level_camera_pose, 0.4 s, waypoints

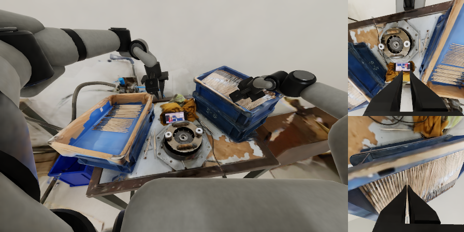R 335 369 494, -3 88 48, -44 -44 78, 3. L -59 314 425, 16 98 -13, -99 16 -5, 16. Base. Camera 607, 0 71 70, 100 0 0
R584592373497588548456456578003 L485579356516598487401516495016 B500500500

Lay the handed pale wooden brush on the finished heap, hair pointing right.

R584592373498588547456457578021
